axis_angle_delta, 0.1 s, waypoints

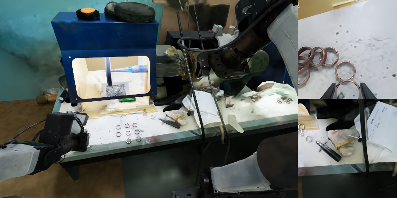R 277 -288 323, 48 2 -88, 1 -100 -1, 98. L 275 168 40, 67 -17 -72, -25 -97 0, 22. Camera -84 -3 569, 72 -17 -68, -16 -98 8

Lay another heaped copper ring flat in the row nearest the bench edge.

right position: 0.0 0.0 0.0; rotation: -0.04 -1.00 0.09 0.1
left position: -2.4 -11.5 0.0; rotation: 0.03 0.02 -1.00 16.2; gripper: 1.1
